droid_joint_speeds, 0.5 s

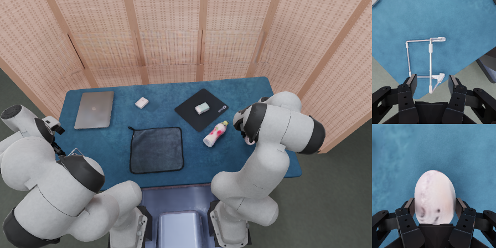R joints -37 11 11 -147 -5 158 -62, 404 -438 62, 0 0 -100, -7 -100 0, 61. L joints 27 -21 19 -148 8 128 33, 286 545 241, 0 0 -100, -62 -78 0, 51. Camera -183 -26 1176, 53 -3 -85, -6 -100 0

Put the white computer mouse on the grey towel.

[0.30, -0.39, 0.31, -0.25, 0.24, -0.13, 0.39, 0.75, 0.00, 0.00, 0.00, 0.00, 0.00, 0.00, 0.00, 0.40]
